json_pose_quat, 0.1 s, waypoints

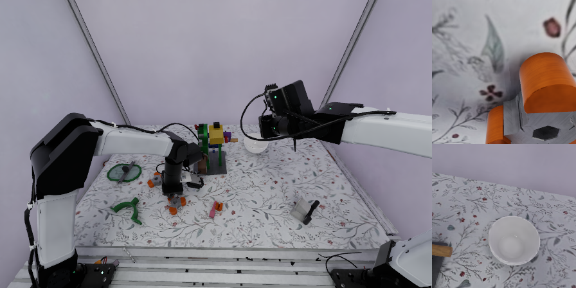R 391 -162 273, 84 9 -53, 17 -98 11, 48. L 252 194 40, -10 24 -96, -95 -32 2, 0. Camera -74 2 598, 74 3 -67, 2 -100 -2
{"right": {"position": [0.391, -0.162, 0.273], "rotation": [0.004, 0.870, 0.101, 0.482], "gripper": 0.048}, "left": {"position": [0.252, 0.194, 0.040], "rotation": [0.069, -0.804, 0.579, 0.115], "gripper": 0.000}}

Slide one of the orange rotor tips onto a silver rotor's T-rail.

{"right": {"rotation": [0.001, 0.869, 0.104, 0.484], "gripper": 0.049}, "left": {"position": [0.254, 0.197, 0.032], "rotation": [0.076, -0.800, 0.585, 0.106]}}
